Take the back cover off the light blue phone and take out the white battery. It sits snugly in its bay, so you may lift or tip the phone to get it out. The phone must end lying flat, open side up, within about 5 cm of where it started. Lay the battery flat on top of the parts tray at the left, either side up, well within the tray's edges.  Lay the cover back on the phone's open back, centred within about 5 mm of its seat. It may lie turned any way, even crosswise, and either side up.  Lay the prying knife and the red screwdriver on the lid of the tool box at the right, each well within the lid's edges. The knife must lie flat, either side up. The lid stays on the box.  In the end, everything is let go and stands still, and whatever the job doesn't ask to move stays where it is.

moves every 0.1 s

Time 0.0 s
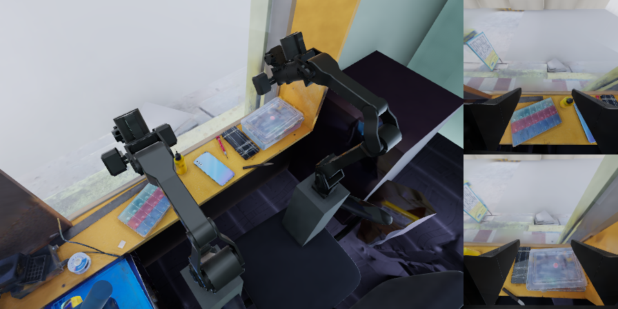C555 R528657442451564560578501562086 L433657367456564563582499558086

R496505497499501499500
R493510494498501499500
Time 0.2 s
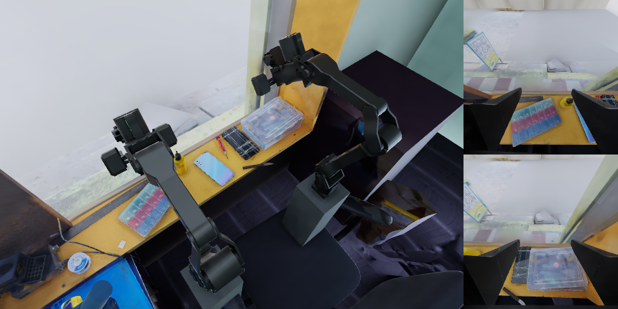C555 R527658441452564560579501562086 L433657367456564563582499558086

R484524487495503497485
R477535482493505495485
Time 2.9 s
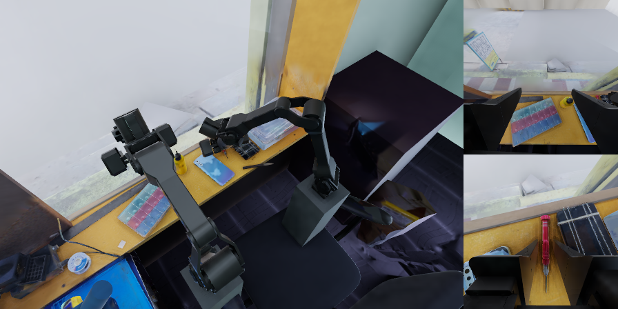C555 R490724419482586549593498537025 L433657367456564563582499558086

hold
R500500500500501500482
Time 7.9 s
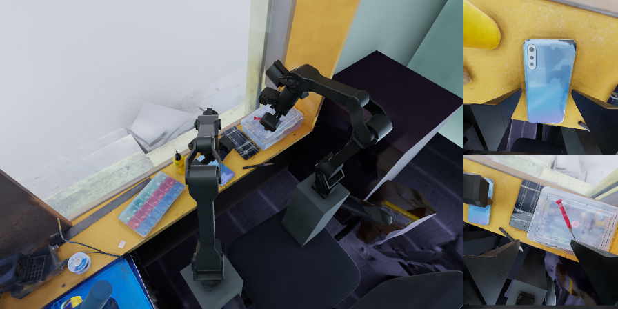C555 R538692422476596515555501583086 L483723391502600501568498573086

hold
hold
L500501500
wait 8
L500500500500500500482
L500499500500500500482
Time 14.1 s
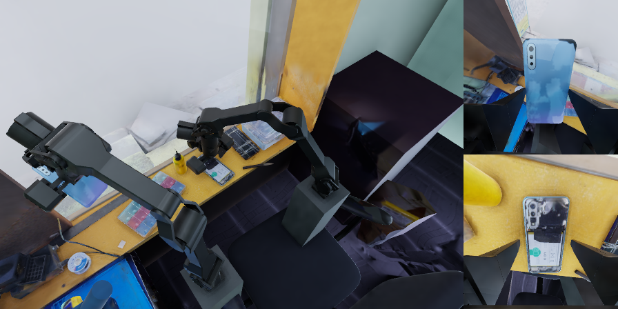C555 R482721393499600504569498572086 L403644334452584526548500588072

R499513502
R500510500
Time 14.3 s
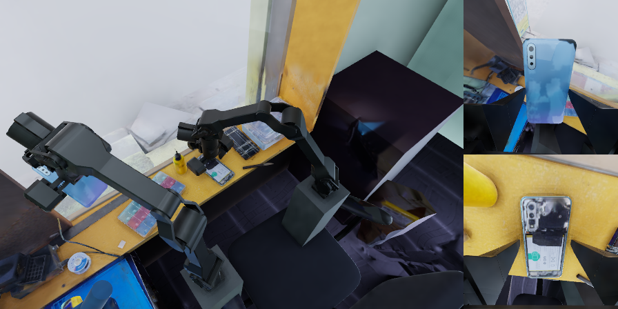C555 R482723393499600504569498572086 L403644334452584526548500588072

R500509500
R500505500
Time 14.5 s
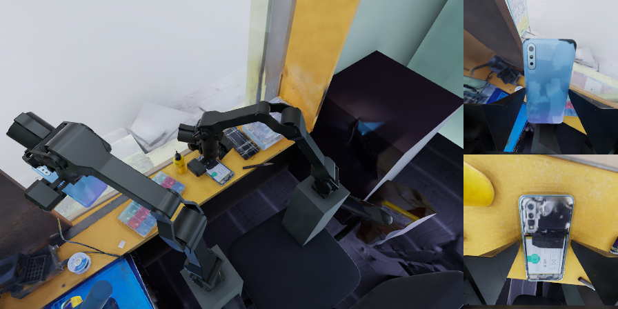C555 R482725393499600504569498572086 L403644334452584526548500588072

R500502500
hold
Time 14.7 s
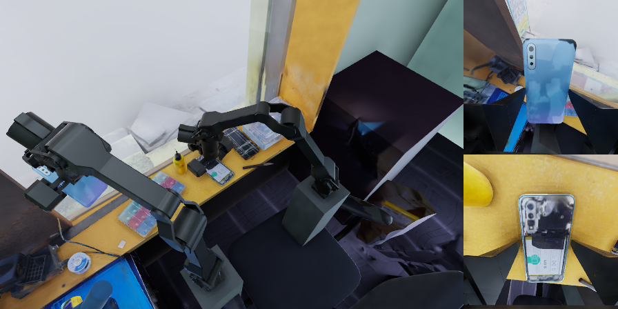C555 R482725393499600504569498572086 L403644334452584526548500588072

hold
R500500500500500500477
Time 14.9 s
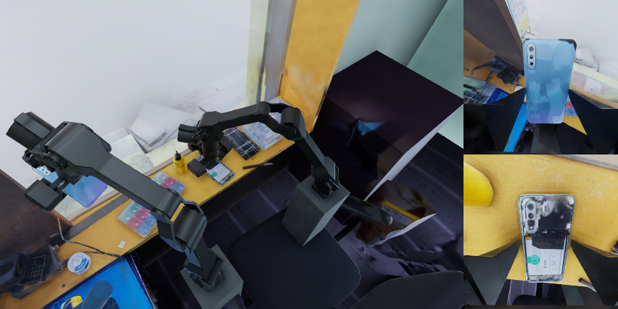C555 R482725393499600504569498572080 L403644334452584526548500588072

R500500500500500500477
R500500500499500500488
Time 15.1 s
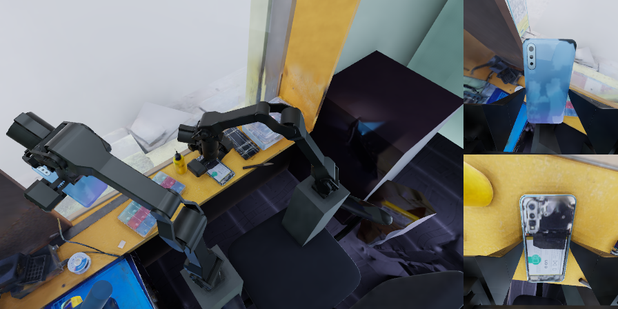C555 R482725393499600504569498572072 L403644334452584526548500588072

R500500500500500500491
R500500500500500500492
R501501500500500500492
R502495498
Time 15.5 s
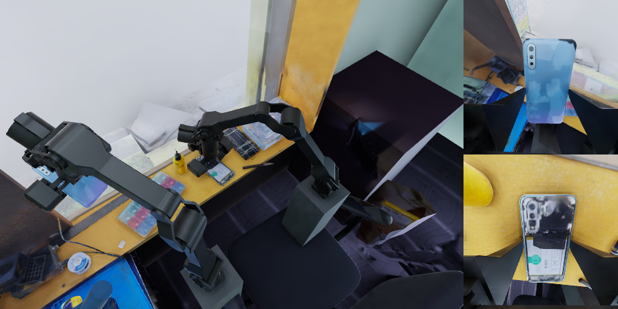C555 R482725393499600504569498572072 L403644334452584526548500588072

R503489496
R506475492
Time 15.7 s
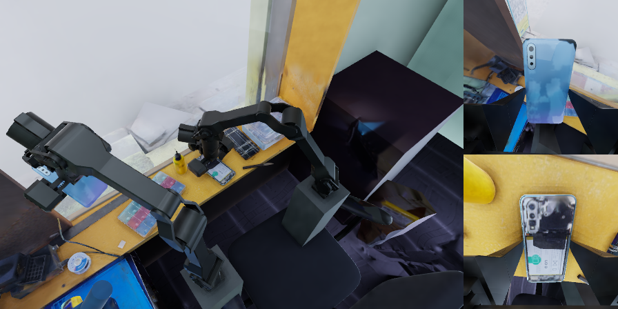C555 R483722392499600503569498573072 L403644334452584526548500588072

R507464489
R505457485501498503490
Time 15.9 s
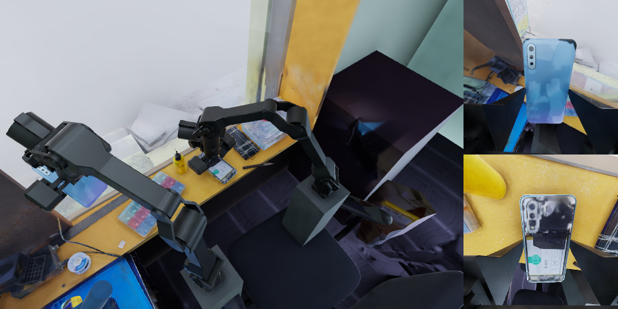C555 R484715389499600504568498573072 L403644334452584526548500588072

R501457483502496504490
R486461476505489511490
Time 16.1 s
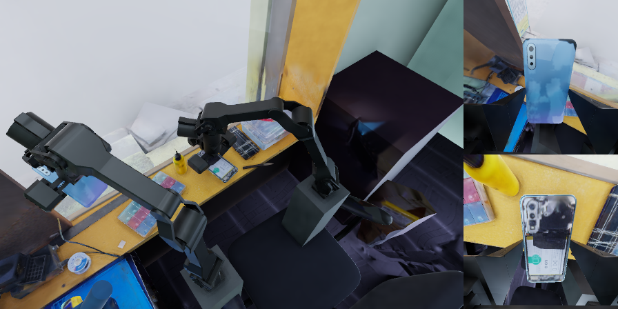C555 R484706386495600505565499576071 L403644334452584526548500588072

R474464471508483517490
R463466465510477522490
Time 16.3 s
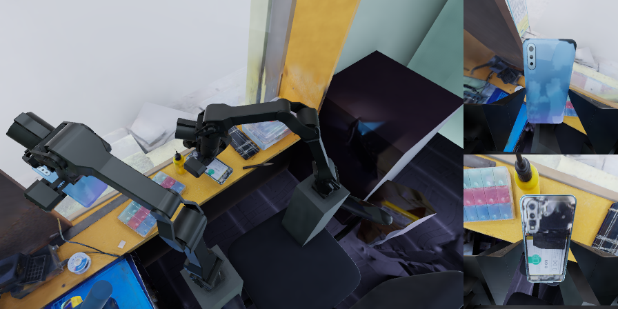C555 R477700379481598509554502584071 L403644334452584526548500588072

R458466463511475524490
R454469463511474526490
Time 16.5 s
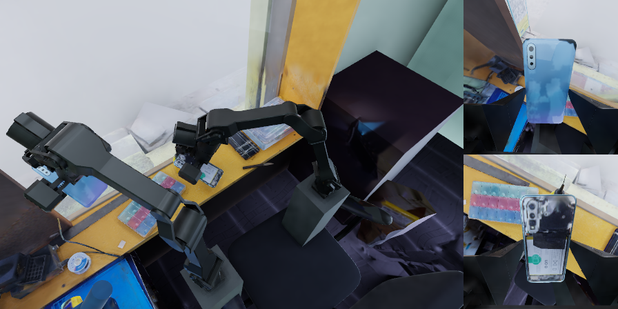C555 R468694371463592511538504593071 L403644334452584526548500588072

R452472463510474526490
R447479467506475526490
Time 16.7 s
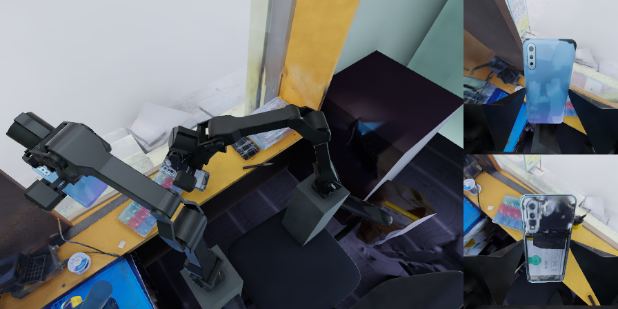C555 R458689364446583508519503598071 L403644334452584526548500588072

R443484469503476527490
R440493472500477527490
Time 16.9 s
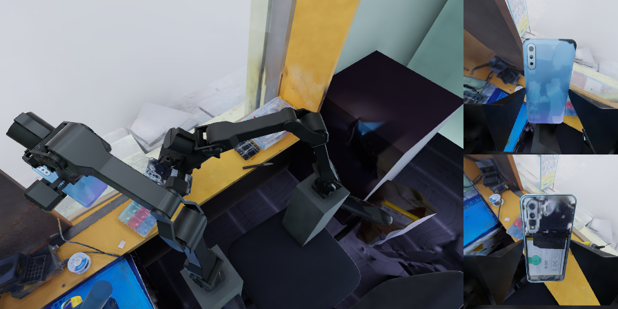C555 R446687358431572498502504600071 L403644334452584526548500588072

R438497475498477526490
R439500477497478525490
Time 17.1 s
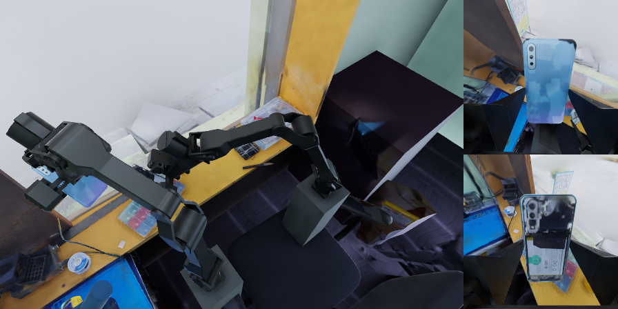C555 R434688353421559485486506599071 L403644334452584526548500588072

R441499479496479525490
R451498482497483521490
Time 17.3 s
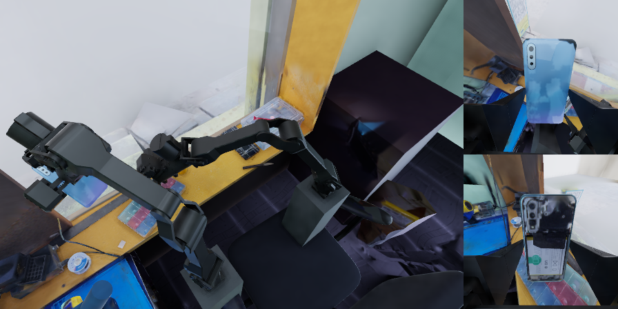C555 R422689349415545472471506596071 L403644334452584526548500588072

R460498485498486517490
R474497491498491511490
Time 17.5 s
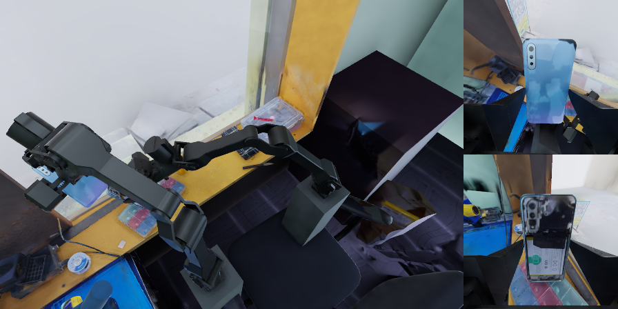C555 R415690346414536464463504593071 L403644334452584526548500588072

R483498495499494508490
R493498498500497504490
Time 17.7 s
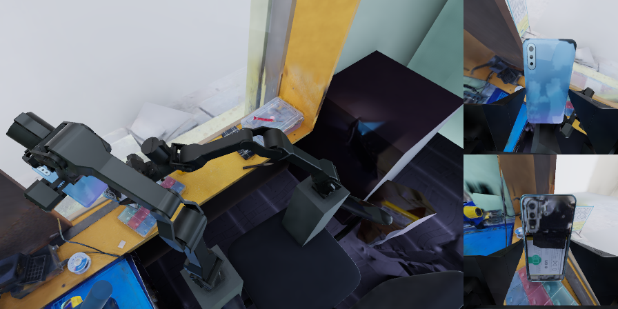C555 R413690346414533461460503591071 L403644334452584526548500588072

R498496499
R500496499
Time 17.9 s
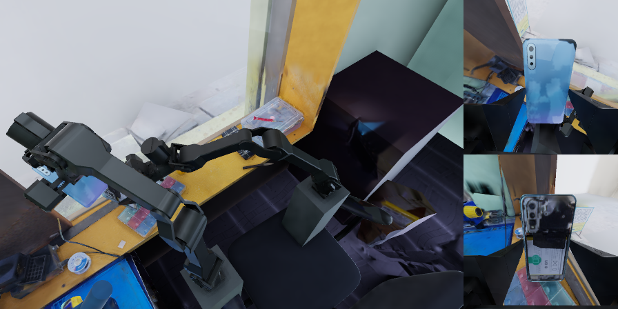C555 R412690345414532461459503591071 L403644334452584526548500588072

R500496499
R499497500
R499496500
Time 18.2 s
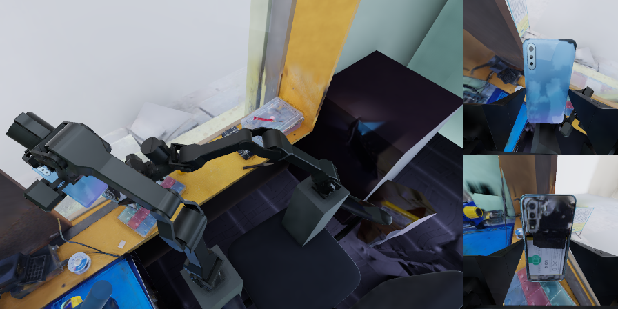C555 R412689345414532461459503591071 L403644334452584526548500588072

R500498500
hold
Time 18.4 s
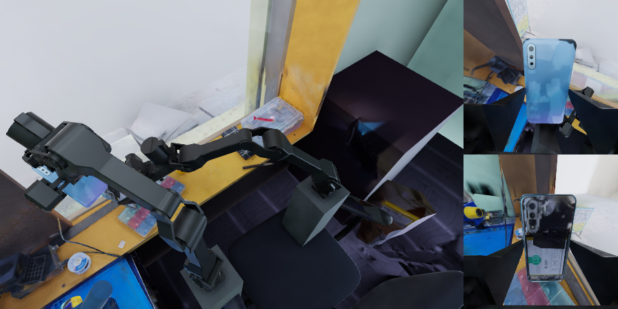C555 R412689345414532461459503591071 L403644334452584526548500588072

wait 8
R502503501498500502490
R504504502497500506490
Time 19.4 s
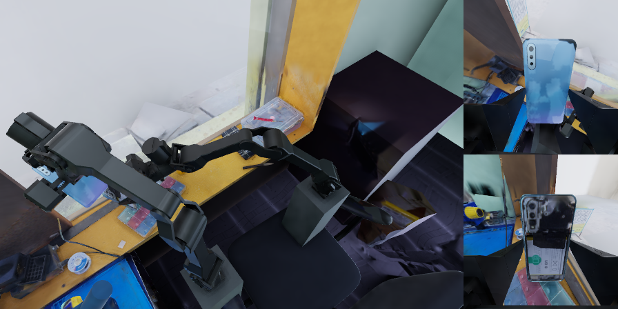C555 R413690345413529460459503591071 L403644334452584526548500588072

R508511503495500511490
R511514503493500514490
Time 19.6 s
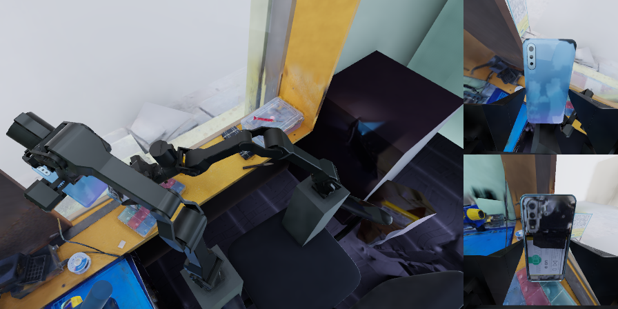C555 R415692346411520459459503591071 L403644334452584526548500588072

R513513504493500515490
R512509504493500515490
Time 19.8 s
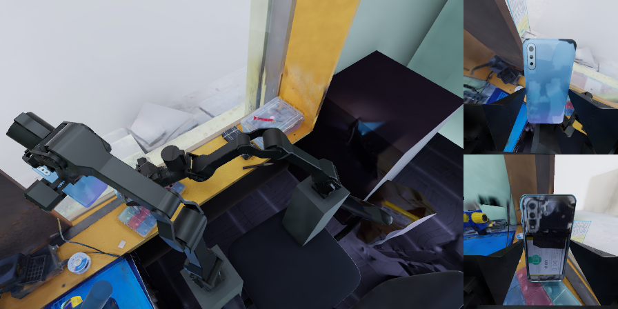C555 R417694347409508459459503591071 L403644334452584526548500588072

R511506505493500514490
R511503504493499514490
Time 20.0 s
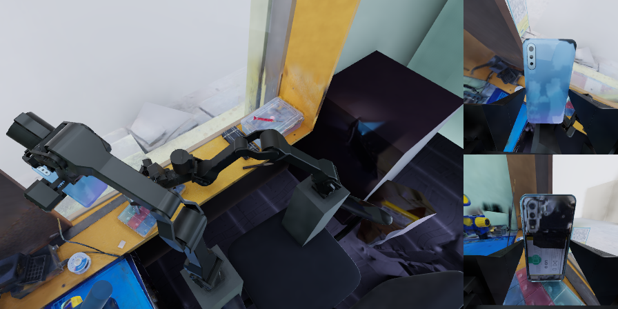C555 R419694348409497459459503591071 L403644334452584526548500588072

R511501505494499514490
R512502505494500514490
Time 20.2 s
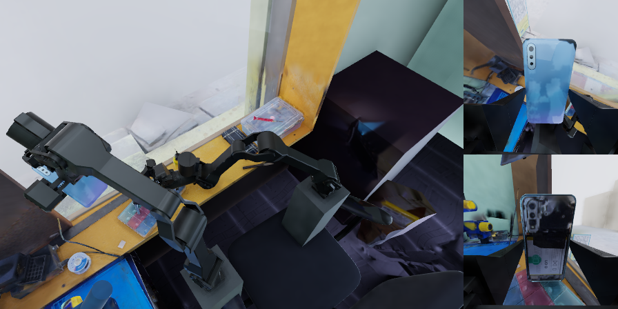C555 R422694349410486459458503591071 L403644334452584526548500588072

R509503504494500511490
R507502503495500509490
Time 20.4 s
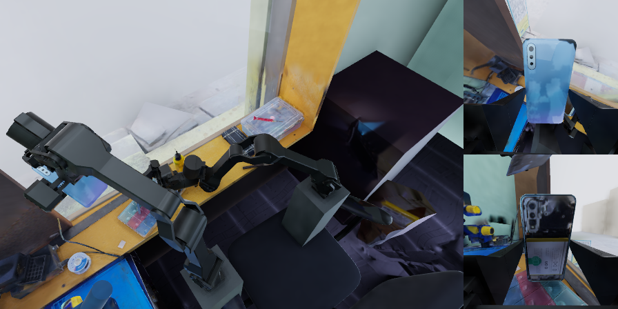C555 R423694350411478460458503591071 L403644334452584526548500588072

R504500502498500505490
hold
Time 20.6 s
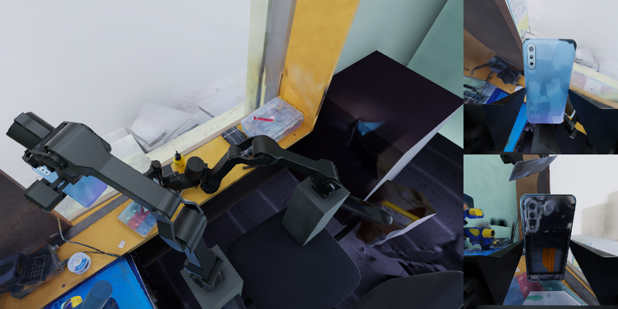C555 R424694350412474460458503591071 L403644334452584526548500588072

hold
hold
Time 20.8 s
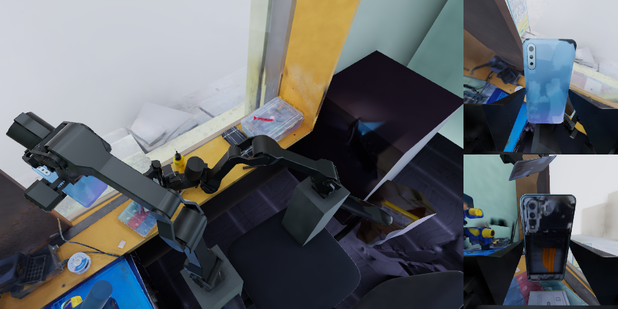C555 R424694350412475460458503591071 L403644334452584526548500588072

hold
hold
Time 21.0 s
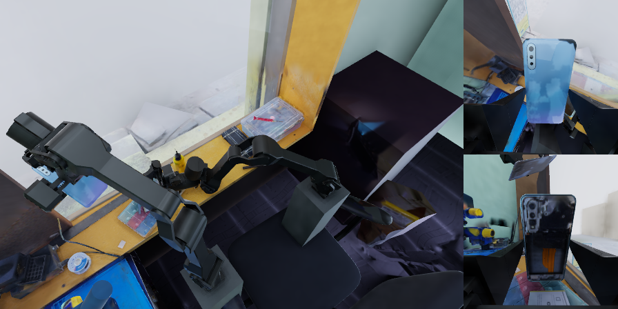C555 R424694350412475460458503591071 L403644334452584526548500588072

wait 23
R502495501
R504491501
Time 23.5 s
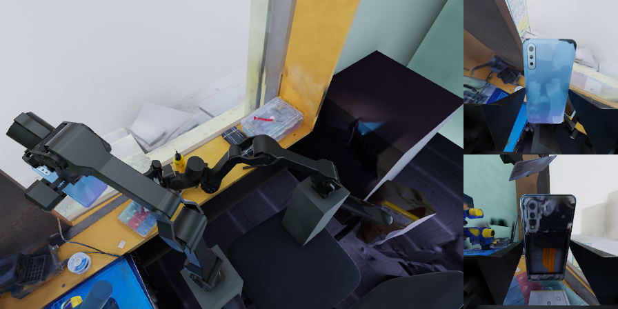C555 R425693350412475460458503591071 L403644334452584526548500588072

R498486499503500494490
R491486496505500488490
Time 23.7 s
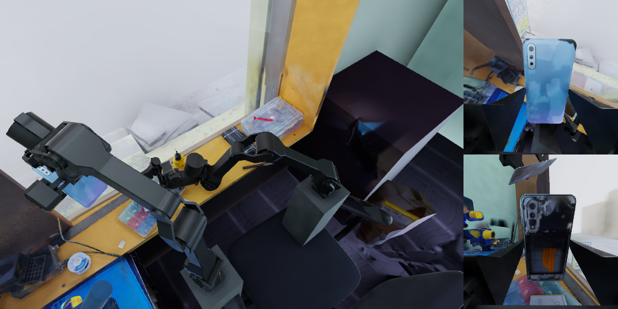C555 R424690350411480460458504591071 L403644334452584526548500588072

R488486494508501481490
R488488493510502477490
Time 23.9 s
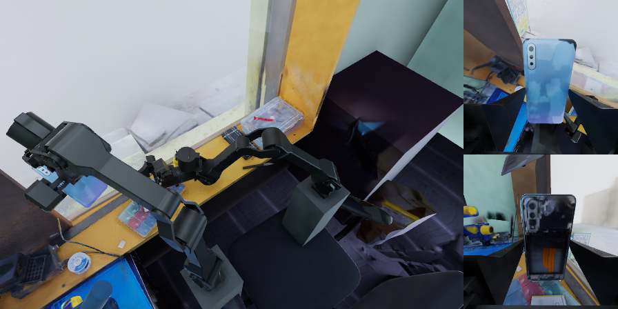C555 R421689349409496459459504591071 L403644334452584526548500588072

R505491500508507474490
R523496508506512474490
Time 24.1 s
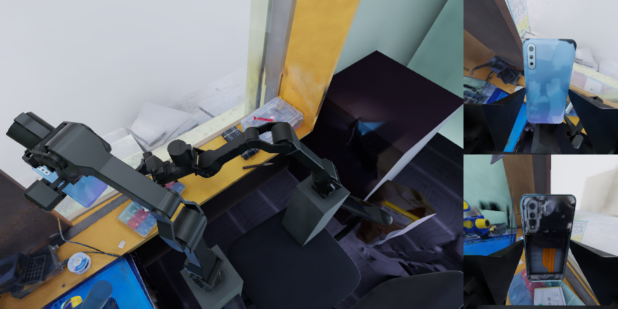C555 R423687349408515464465505593071 L403644334452584526548500588072

R540501515505517470490
R549502519505519466490
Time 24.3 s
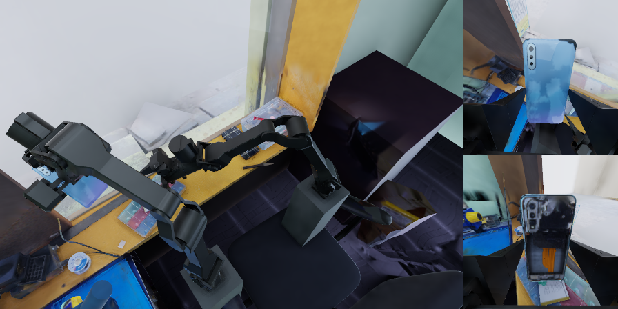C555 R432687352410536476478508597071 L403644334452584526548500588072

R555502521505521464490
R556502521505521465490
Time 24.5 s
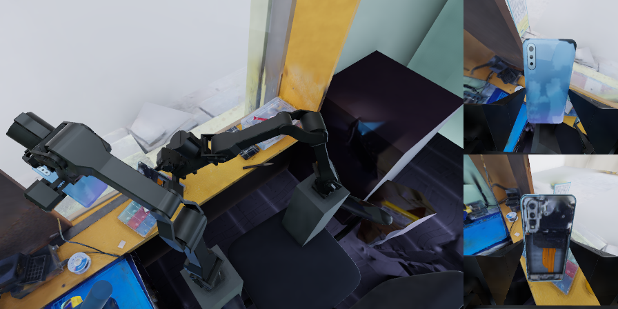C555 R443687356419558491494507600071 L403644334452584526548500588072

R553505523502521467490
R550510525500522468490
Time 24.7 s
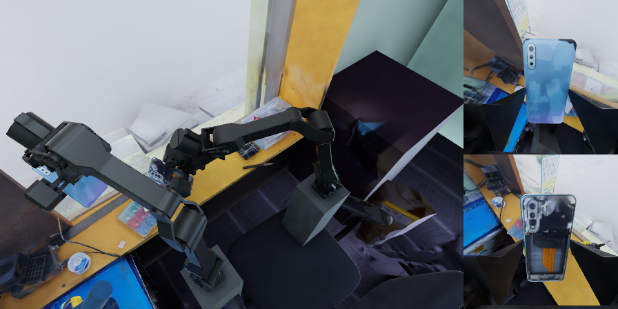C555 R453687361434575503510505599071 L403644334452584526548500588072

R545514527497521472490
R540517528495520475490
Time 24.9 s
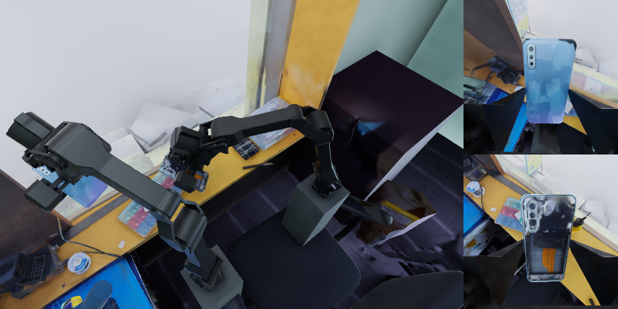C555 R463690367450586510525503597071 L403644334452584526548500588072

R536521529493520478490
R534523529492520480490
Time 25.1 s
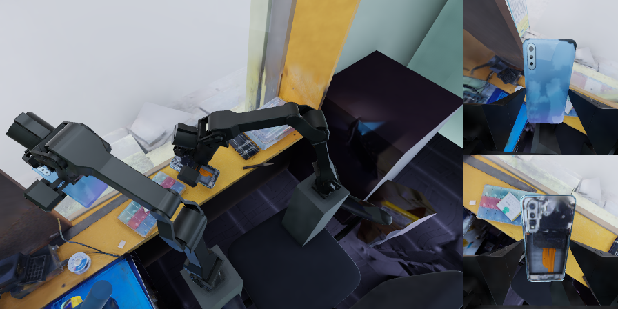C555 R470694373465593512539503592071 L403644334452584526548500588072

R532524529491520481490
R532524529491520482490
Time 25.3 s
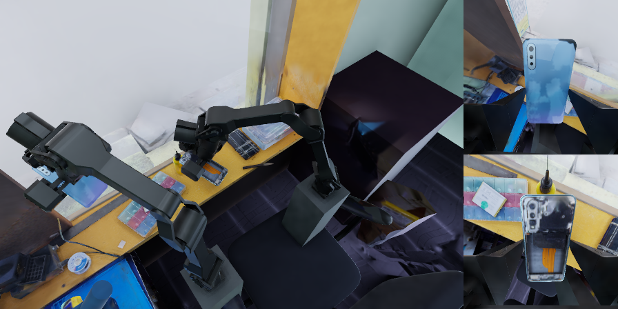C555 R476699378479597510552503585071 L403644334452584526548500588072

R529526528492518483490
R524528527493517485490
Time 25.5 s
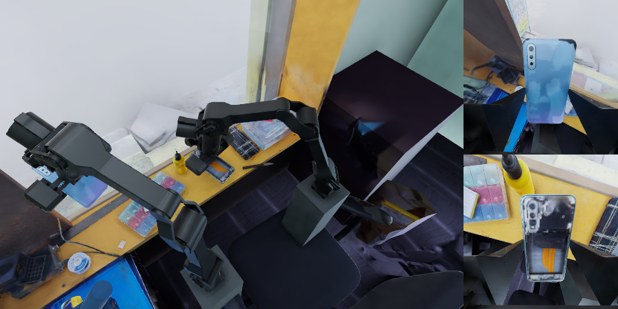C555 R482704384491599507563500578071 L403644334452584526548500588072

R512531523495511490490
R501533519497506495490
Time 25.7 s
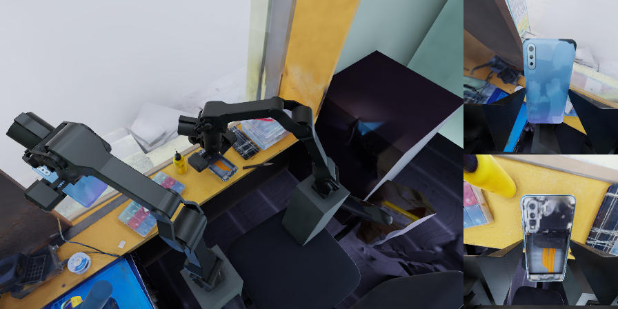C555 R484710389498600504569498573071 L403644334452584526548500588072

R494534515499502497490
R491533514
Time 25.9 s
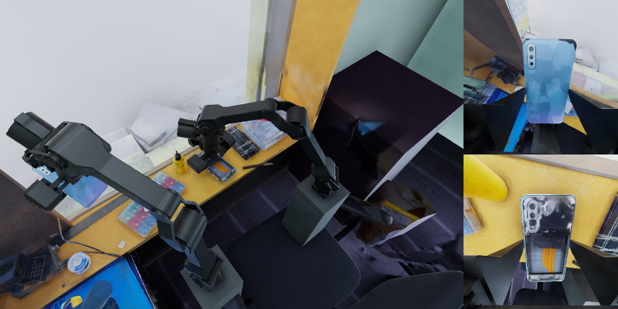C555 R483717391499600503569498572071 L403644334452584526548500588072

R494525509
R497518504
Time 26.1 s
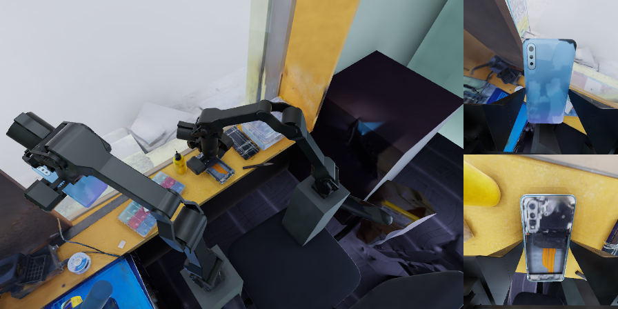C555 R482722393500600503569498572071 L403644334452584526548500588072

R499513501
R500511501
